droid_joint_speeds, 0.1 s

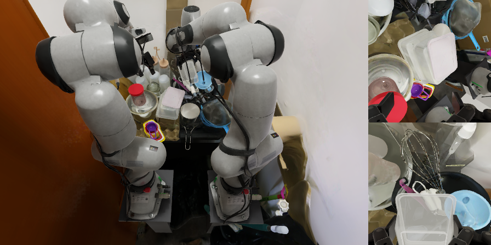R joints 25 15 -7 -110 2 135 -6, 629 9 266, 19 6 -98, 38 -92 2, 81. L joints -9 -2 20 -115 -17 89 44, 440 202 354, -31 -38 -87, -42 -77 48, 89. Camera -309 -5 959, 60 3 -80, 2 -100 -2

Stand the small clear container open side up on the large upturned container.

[-0.51, -0.09, 0.07, 0.04, 1.50, -0.67, -1.33, 0.55, 0.20, 0.19, 0.02, -0.04, -0.82, -0.43, 0.37, 0.00]
